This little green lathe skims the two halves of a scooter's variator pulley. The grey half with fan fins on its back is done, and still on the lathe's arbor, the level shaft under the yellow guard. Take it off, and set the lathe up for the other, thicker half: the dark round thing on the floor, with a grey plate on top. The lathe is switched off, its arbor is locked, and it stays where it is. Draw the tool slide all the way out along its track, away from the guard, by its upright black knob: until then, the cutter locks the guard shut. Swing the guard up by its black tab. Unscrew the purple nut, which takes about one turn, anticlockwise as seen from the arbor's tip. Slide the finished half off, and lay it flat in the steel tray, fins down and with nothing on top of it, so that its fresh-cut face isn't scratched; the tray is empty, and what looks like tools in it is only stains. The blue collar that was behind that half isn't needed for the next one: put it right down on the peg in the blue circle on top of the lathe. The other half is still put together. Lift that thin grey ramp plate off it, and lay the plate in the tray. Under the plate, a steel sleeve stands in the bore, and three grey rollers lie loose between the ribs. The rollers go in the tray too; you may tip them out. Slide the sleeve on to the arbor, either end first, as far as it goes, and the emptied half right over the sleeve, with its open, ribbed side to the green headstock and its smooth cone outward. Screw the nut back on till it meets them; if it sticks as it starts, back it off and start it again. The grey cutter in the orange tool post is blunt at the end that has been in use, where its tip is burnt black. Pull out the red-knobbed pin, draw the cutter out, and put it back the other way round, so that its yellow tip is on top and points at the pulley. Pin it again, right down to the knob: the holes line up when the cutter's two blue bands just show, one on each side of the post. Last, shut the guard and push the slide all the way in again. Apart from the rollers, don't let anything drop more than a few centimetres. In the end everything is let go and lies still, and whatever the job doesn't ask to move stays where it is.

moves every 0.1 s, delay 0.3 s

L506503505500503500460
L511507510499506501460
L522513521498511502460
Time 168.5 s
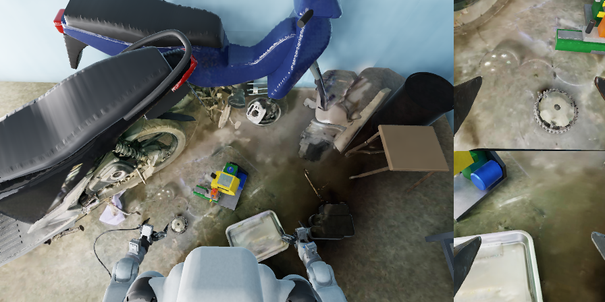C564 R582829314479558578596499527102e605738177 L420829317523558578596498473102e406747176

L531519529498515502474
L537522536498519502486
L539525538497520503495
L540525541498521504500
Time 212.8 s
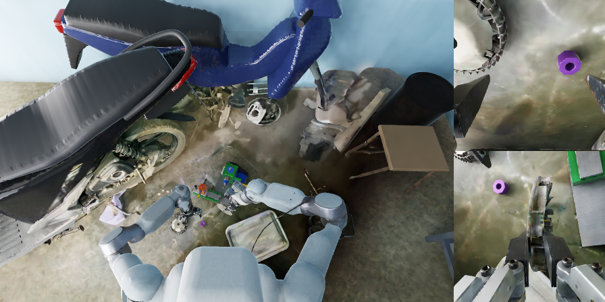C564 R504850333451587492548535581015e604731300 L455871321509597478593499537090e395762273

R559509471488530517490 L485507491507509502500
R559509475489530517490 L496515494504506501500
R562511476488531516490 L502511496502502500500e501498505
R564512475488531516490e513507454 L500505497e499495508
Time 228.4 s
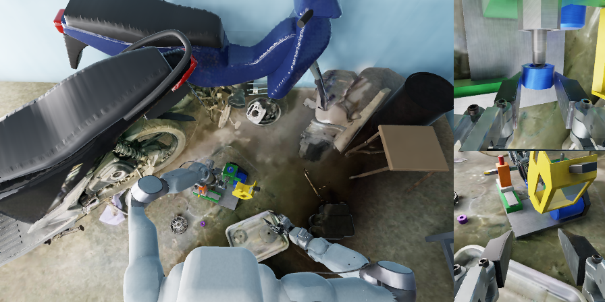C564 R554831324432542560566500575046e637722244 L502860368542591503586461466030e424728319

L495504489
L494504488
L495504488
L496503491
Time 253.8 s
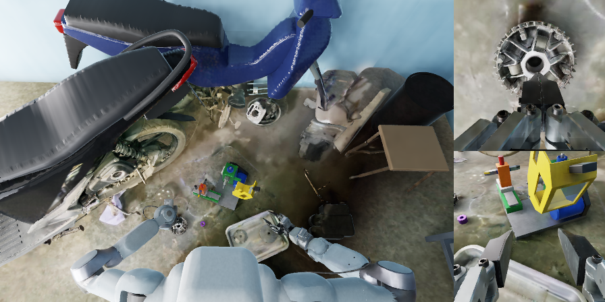C564 R554831324432542560566500575046e637722244 L436871318501600503600498506000e380756253

L499501498
L499500499
L498500499
L498500499
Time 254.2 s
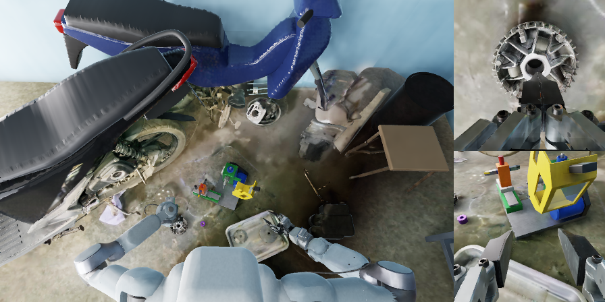C564 R554831324432542560566500575046e637722244 L435872319500600500600500507000e381755258

L498500499
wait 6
L500503499
L500506499
L500506499
L501507498e497492514
L501508498e497489516
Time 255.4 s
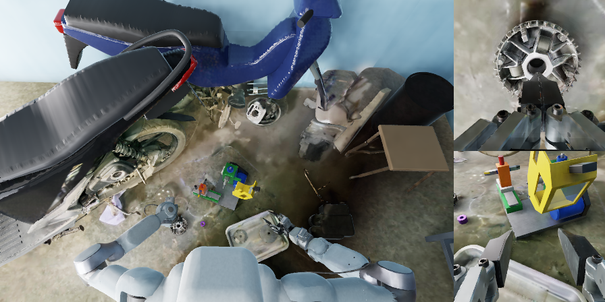C564 R554831324432542560566500575046e637722244 L435872318500600500600500507000e381755258

L497506500
L498506500
L499507499
L501507499e500494511
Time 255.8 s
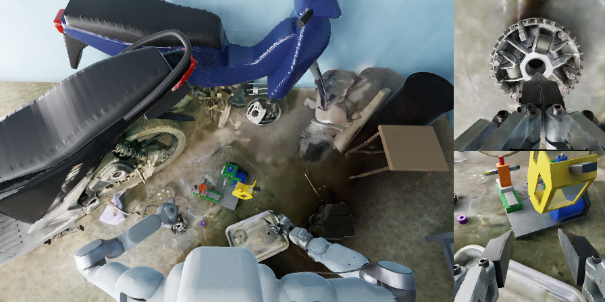C564 R554831324432542560566500575046e637722244 L435875318500600500600500506000e380753262

L501507498e500493514
L498506501
L498506501
L500506500
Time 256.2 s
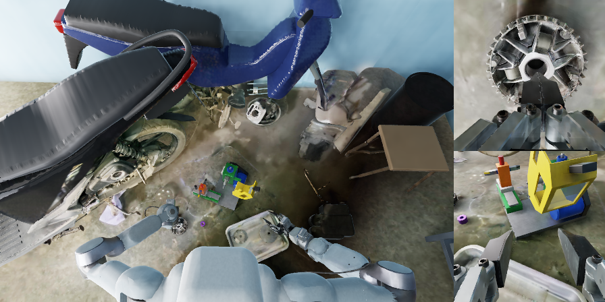C564 R554831324432542560566500575046e637722244 L435877317500600500600500507000e381752264

L501507500e502497509
L501508499e502496511
L499506501
L501506501
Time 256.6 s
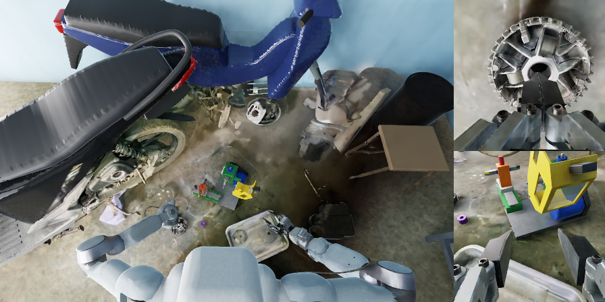C564 R554831324432542560566500575046e637722244 L435880317500600500600500507000e381752266

L501506501
L501506501
L501507500e503498509
L501505500e502497509
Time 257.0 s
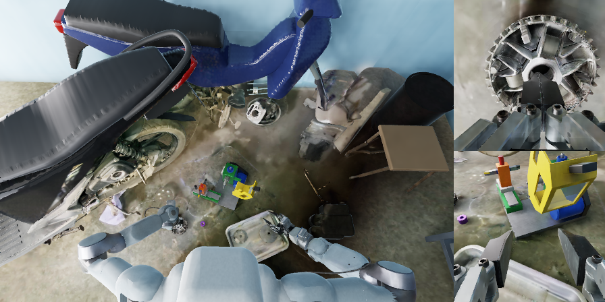C564 R554831324432542560566500575046e637722244 L434882317500600500600500506000e381751268

hold
hold
hold
hold
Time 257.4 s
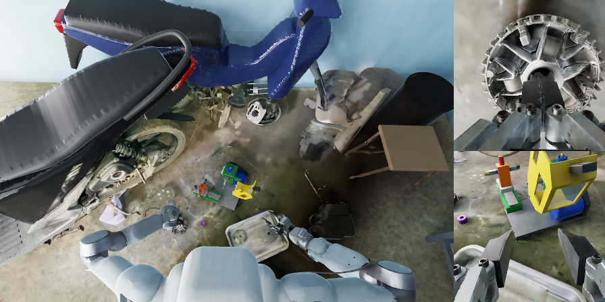C564 R554831324432542560566500575046e637722244 L434884317500600500600500506000e382750270

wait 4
L500500500500500501522
L500500500500500501522
L500500499500500500517
L499500499500500500512
L499500499500500500512
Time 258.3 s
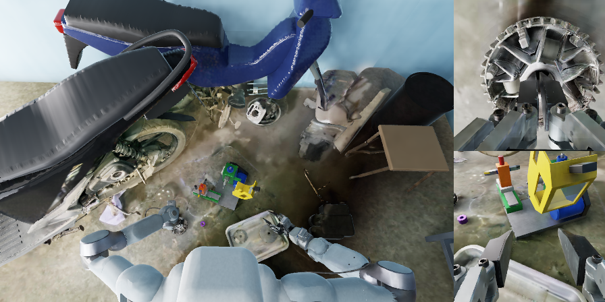C564 R554831324432542560566500575046e637722244 L435884317499600500600501507006e382751271

L499500499500500500512
L499500499500500500512
L499500499500500500512
L499492499500500500512
L499485499500500500512
L500474501500501500512
L502466504501501500512
R499500498504497498500 L509463505502503499512
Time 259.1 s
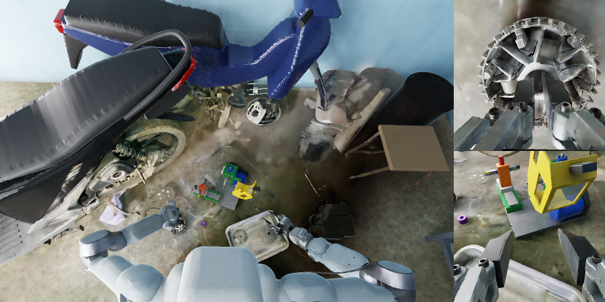C564 R554831324432542560566500575046e637722244 L434882316499600500600501507009e381749270

R498501496508494496500 L515463503503505498512e489480503
R496503493514490491500 L529470501505511496512e494485505
R494504490518487488500 L538478500507516496512
R492503489521485487500 L549485495507519494512
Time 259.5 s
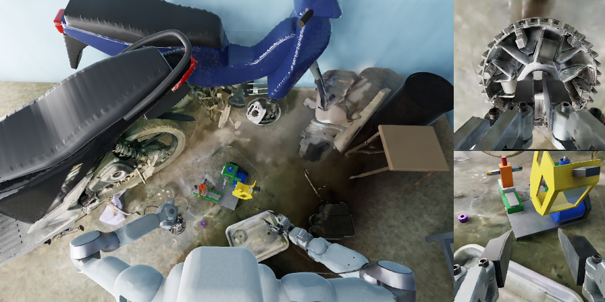C564 R553831323431541559563495577046e637722244 L435870316500600501600500505009e377744269

R493503489523483486500e498509493 L553487495508520493512
R493503490523484486500e498508492 L554487495508521493512
R494503492523485485500 L553488494508521494512
R492503491523484485500 L553488494508520494512e509502517
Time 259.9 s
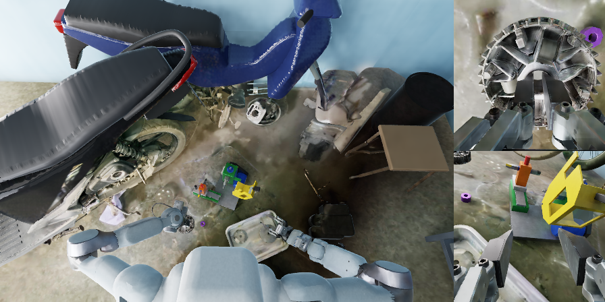C564 R549832319425538555541461583046e637725244 L450862316507599511598495482009e376741271

R492501492524483486500 L552487494508520493512e510500520
R492502490524483486500 L551487496509521494512
R493503491523484486500 L551488496509521494512
R491502490523483486500 L553488495508521494512
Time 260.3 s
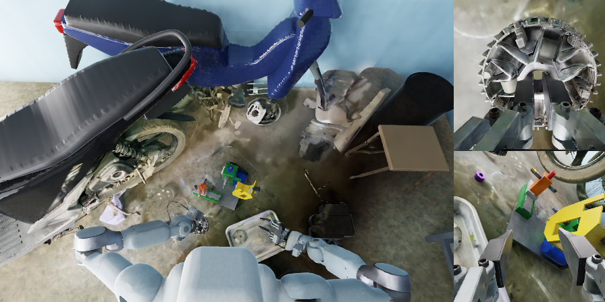C564 R546833314420537548508428569046e636727242 L471858314520596518588491453009e380744275

R490500491524483486500 L550488496508520494512
R490499492524483486500 L550487497509520494512e519499527
R490500490524483486500 L549488496509520494512e521497530
R491500490522484487500 L548488498509520494512
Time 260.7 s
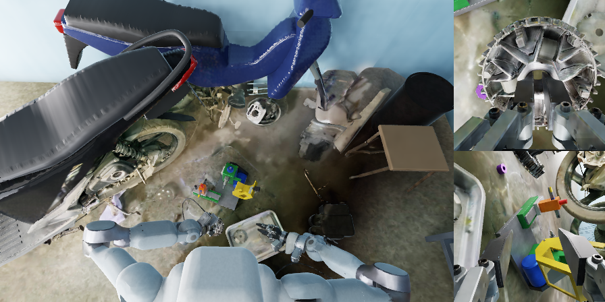C564 R542834309417540540475411537046e636727242 L492853312535591522568492427009e385745282

R491500490520485487500 L546489498508519495512
R494500494515489491500 L535492500506514496512
R495499495510493495500 L525494501505509497512
R499500497505497497500 L510498502503504499512
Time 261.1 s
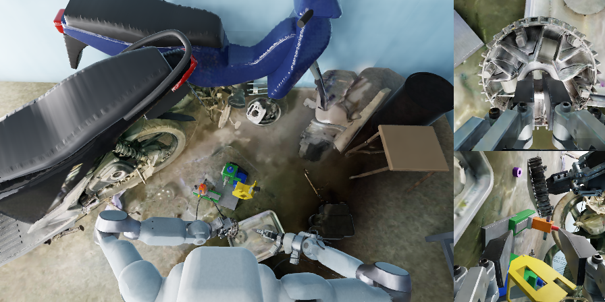C564 R538835305417545533451413496046e636726243 L513849309549585520543497410009e393745292

L505497501501501499512e505495508
L501498503501500500512e503495506
L502497503501500500512
L502498502501500500512
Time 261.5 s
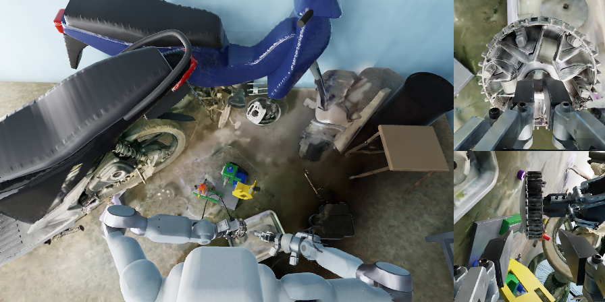C564 R536835303418547532446418481046e636725243 L521847309554582519533500406009e398746296

L502498502501500500512
L502498501500500500512
L502498501500500500512
L503497502501501499512
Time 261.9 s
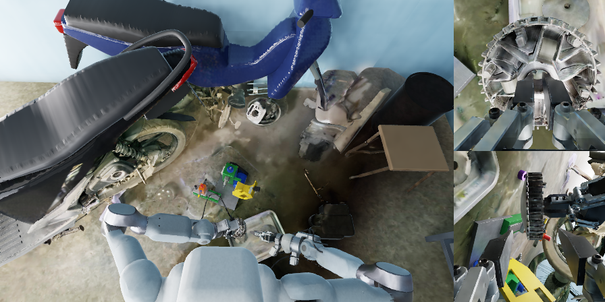C564 R536835303418547532445418481046e637725243 L521847309554582519533501406009e399745297

L503497502501501499512
L502498502500500500512
L501498502500500500512
L502498503501500500512
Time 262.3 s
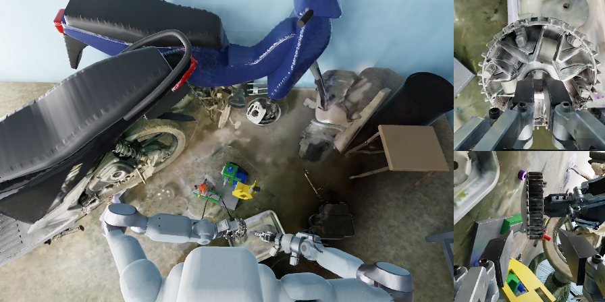C564 R536835303418547532445418481046e637725243 L521847309554582519532501405009e399745297

L502497503501500499512
L502498503501500499512
L502498502501500500512
L501498502500500500512
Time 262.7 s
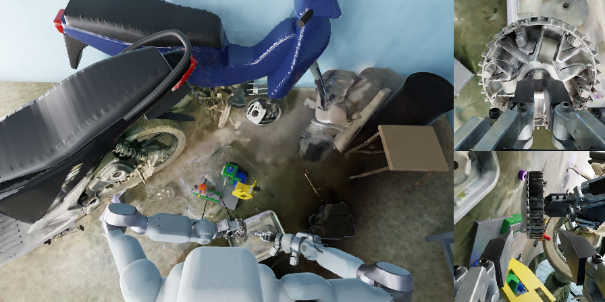C564 R536835303418547532445418481046e637725243 L521847309554582519532500405009e399744298

L501498501500500500512
L502498502501500500512
L502498502501500500512
L502498501500500499512
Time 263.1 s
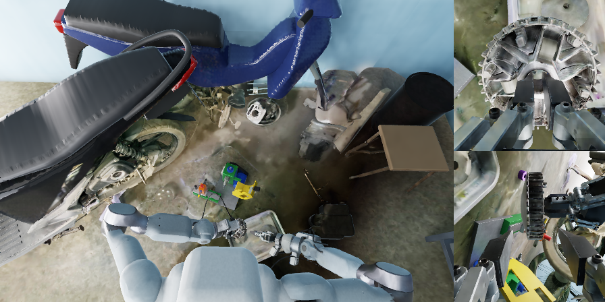C564 R536835303418548532445418481046e637725243 L521847309554582519532500405009e399744298

L502498501500500499512
L501498502501500500512
L501498502501500500512
L501498502501500500512
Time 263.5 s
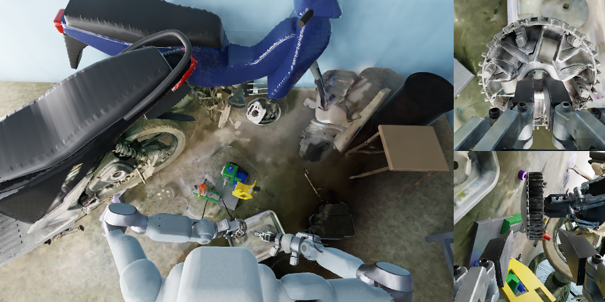C564 R536835303418548532445418481046e637725243 L521847309554582518532500405009e399744298

L501498501500500500512
L502498501500500500512
L502498501500500499512
L502497502501500499512
L502498503501500500512
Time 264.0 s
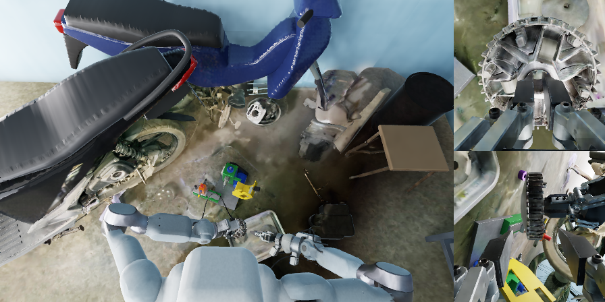C564 R536835303418548532445418481046e637725243 L521847309554582519532500405009e399744298

L501498502501499500512
L501498501500500500512
L502498500500500499512
L502498501500500499512
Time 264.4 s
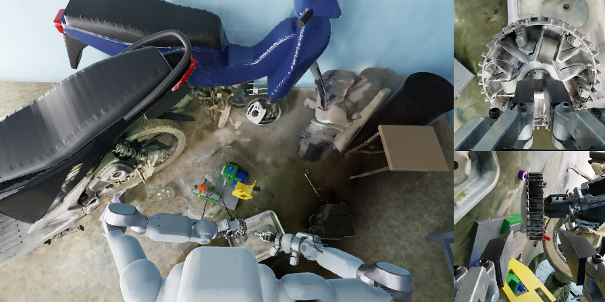C564 R536835303418548532445418481046e637725243 L521847309554582519532501405009e399744298

L502498502501500500512
L501498502501500500512
L501498502500500500512
L502498501500500499512
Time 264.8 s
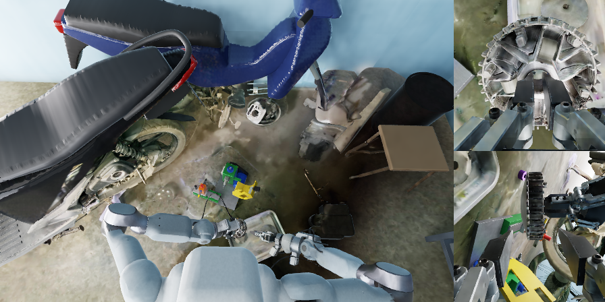C564 R536835303418548532445418481046e637725243 L521847309554582519532500405009e399744298

L502498502501500499512
L501498503501500500512
L501498501500500500512
L501498502500500500512
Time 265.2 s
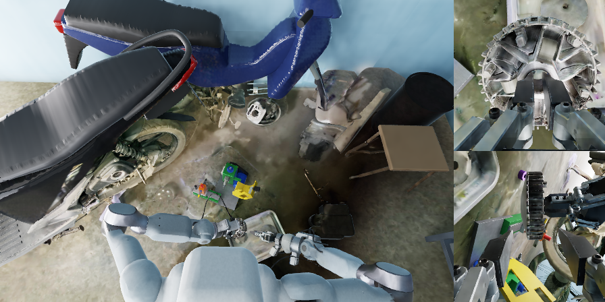C564 R536835303418548532445418481046e637725243 L521847309554582519532500405009e399744298

L501498502501500500512
L501498502501500500512
L501498502501500500512
L502498501500500500512
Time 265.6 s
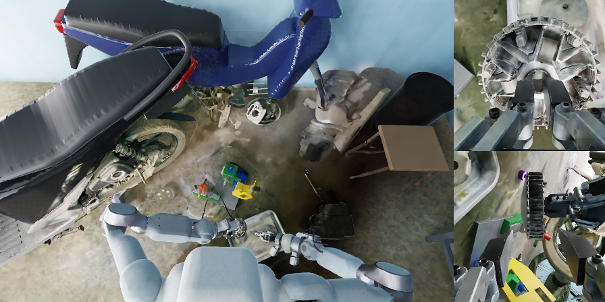C564 R536835303418548532445418481046e637725243 L521847309554582518532500405009e399744298

L502498501500500500512
L502498502501500499512
L502497502501500499512
L502498501500500500512
L501499501500500500512
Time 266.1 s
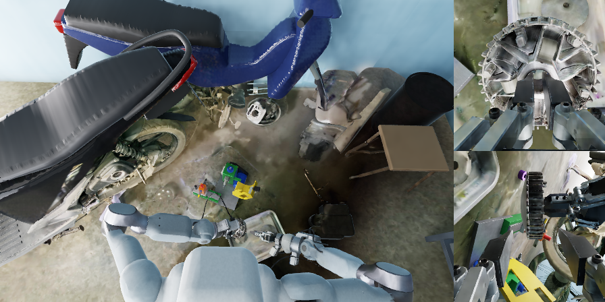C564 R536835303418548532445418481046e637725243 L521847309554582519532500405009e399744298

L502498501501500499512
L502497502501500499512
L501498501500500500512
L501499500500500500512
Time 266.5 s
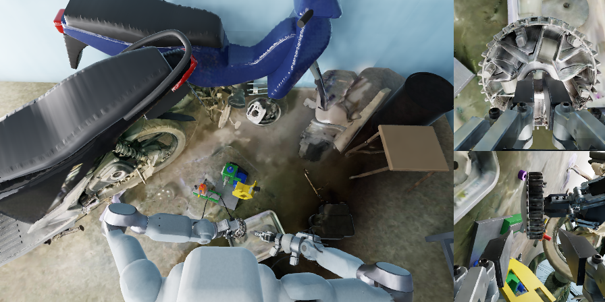C564 R536835303418548532445418481046e637725243 L521847309554582519532501405009e399744298

L501498501500500500512
L502498501500500500512
L502498501500500500512
L502497502501500499512
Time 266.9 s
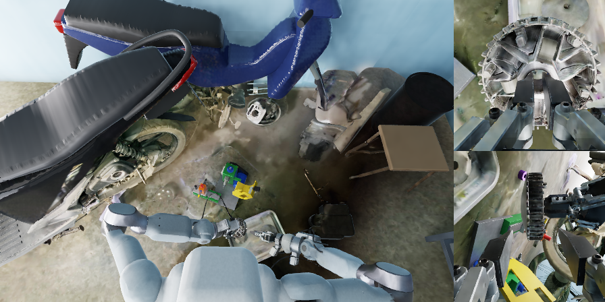C564 R536835303418548532445418481046e637725243 L521847309554582519532501405009e399744298

L502497502501500499512
L502498502500500499512
L502498501500500500512
L501498502501499500512
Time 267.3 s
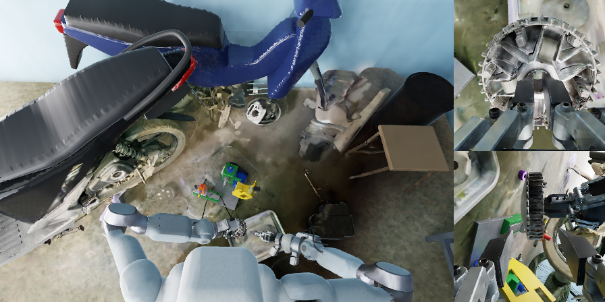C564 R536835303418548532445418481046e637725243 L521847309554582519532501405009e399744298

L502498502501500500512
L503497500500500499512
L503497500500500499512
L503497501500500499512
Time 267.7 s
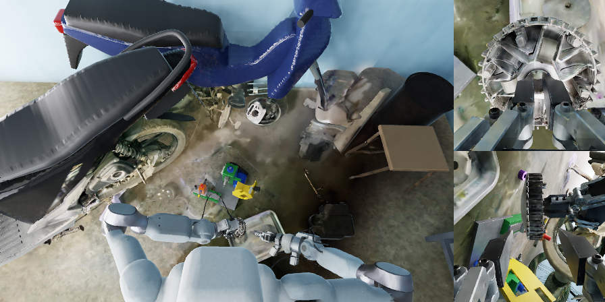C564 R536835303418548532445418481046e637725243 L520848309554582519533501405009e399744298

L502497501500500499512
L502497502501500500512
L502498502501500500512
L503497501501500499512
L503497501500500499512
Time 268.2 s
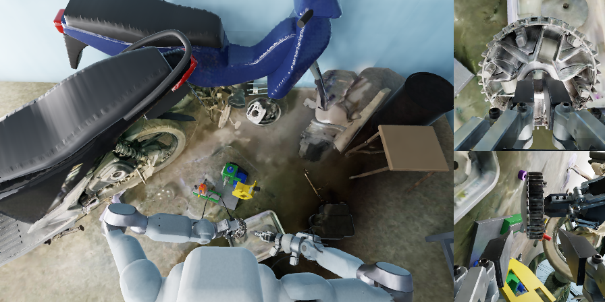C564 R536835303418548532445418481046e637725243 L521847309554582519532500405009e399744298

L502498501500500500512
L502498501500500500512
L502497502501500499512
R494503502 L503497502501500499512
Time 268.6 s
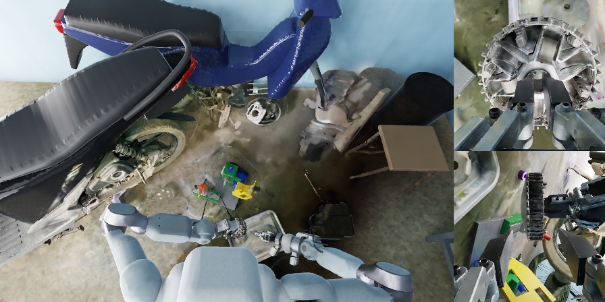C564 R536835303418548532445418481046e637725243 L521847309554582519532500405009e399744298

R488507503 L502498502500500500512
R479510505 L502498501500500500512
R477512506 L502498502501500499512
R481510506 L503497502501500499512e504494508
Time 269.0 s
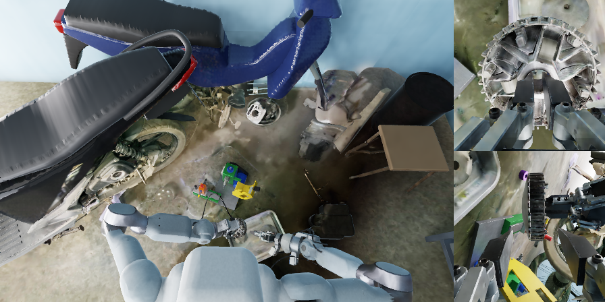C564 R535836304418548532445419481046e636726243 L521847309554582519532500405009e399744298

R487508505 L502498501500500500512e505493509
R494505503500500501462 L502498503501500500512
R498502501500500501462 L502497503501500500512
R501502500500500500473 L501498501501500500512
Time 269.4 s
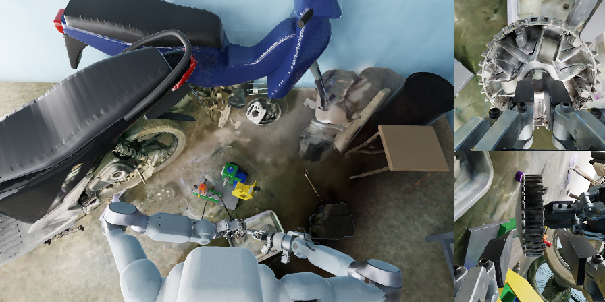C564 R527840306418547532445418481046e634733245 L521847309554582519532500405009e399744299

R498499500500500500483 L501498502501500500512
R498500500500500500483 L501498501500500500512
R498499499500499501483 L501498501500500500511
L502498502500500499511
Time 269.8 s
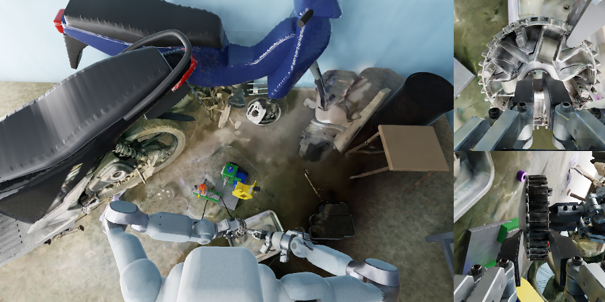C564 R527841307418547532445418481025e633734246 L521847309554582519533501405009e400743300

L501498502501500500511
R498499501 L501499502501500500511
R498499500 L501499502501500500511
R498499500 L501499502500500500489
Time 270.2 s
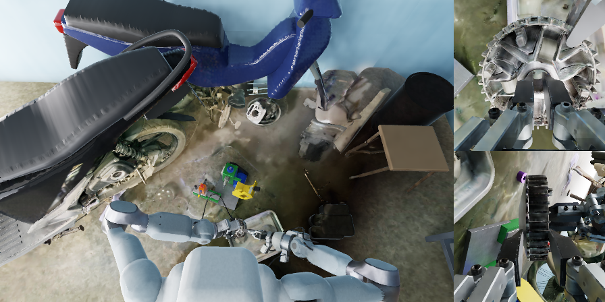C564 R527841306418547532446418481025e633734246 L521847309554582519532500405009e400743300

R498499500 L501499502500500500489
R498499500 L501499502501500500494
R498499500 L501499502
hold
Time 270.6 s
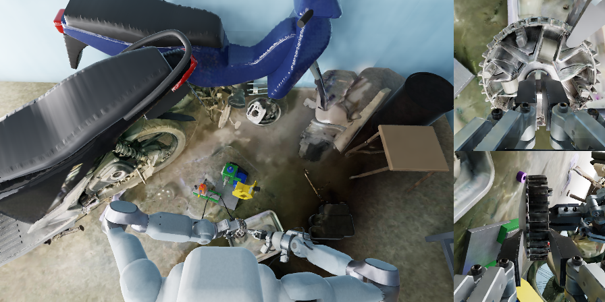C564 R527841306418547532446418481025e633734246 L521847309554582519532500405003e400743300

R500500500 L500500500
hold
hold
hold
